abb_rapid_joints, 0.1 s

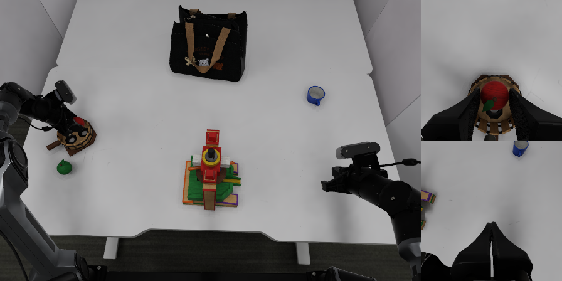R joints -17 59 -34 23 39 -41, 254 -312 178, 55 13 -82, 22 -97 -1, 0. L joints 24 120 -89 -27 58 91, 431 419 74, 24 -27 -93, -79 -61 -2, 41. Camera -3 -9 848, 44 1 -90, 3 -100 0
T_ROB_R: MoveAbsJ [-17.5,58.8,-34.4,22.6,39.4,-41.2], vmax, fine, tool0;
T_ROB_R: g_MoveTo 0.0;
T_ROB_L: MoveAbsJ [24.2,119.6,-89.0,-27.2,57.6,91.1], vmax, fine, tool0;
T_ROB_L: g_MoveTo 41.4;

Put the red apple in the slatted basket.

T_ROB_L: MoveAbsJ [24.4,119.4,-87.7,-27.6,56.7,91.2], vmax, fine, tool0;
T_ROB_L: g_MoveTo 39.0;
